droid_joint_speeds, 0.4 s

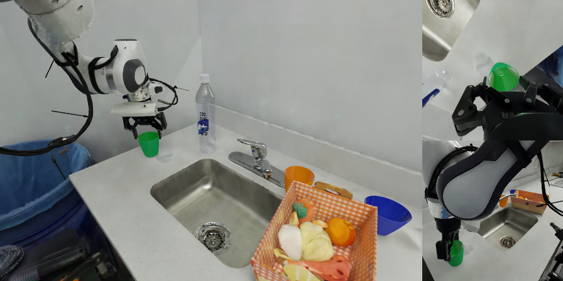R joints 12 24 22 -114 -12 142 -2, 524 356 221, 7 8 -99, -69 72 1, 88. Camera 193 -345 614, 60 64 -49, 72 -69 -3

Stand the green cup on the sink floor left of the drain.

[0.01, 0.03, -0.01, 0.00, -0.02, 0.02, 0.01, 0.00]
